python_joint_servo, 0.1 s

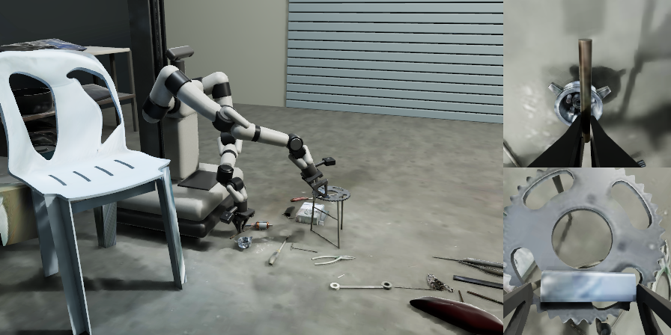R joints -54 -5 -53 -39 48 43 -3, 602 33 221, 41 28 -87, 57 -82 1, 89. L joints -13 -10 -73 -74 -67 58 -78, 324 -162 83, -1 -1 -100, -97 25 1, 7. Camera 920 -1650 937, -32 88 -34, 94 35 0
right.servo_j([-0.937, -0.092, -0.917, -0.686, 0.838, 0.752, -0.056])
right.gripper.move(0.089)
left.servo_j([-0.222, -0.169, -1.271, -1.297, -1.162, 1.007, -1.360])
left.gripper.move(0.007)

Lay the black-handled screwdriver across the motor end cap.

right.gripper.move(0.090)
left.servo_j([-0.227, -0.171, -1.271, -1.286, -1.164, 1.010, -1.361])
left.gripper.move(0.000)
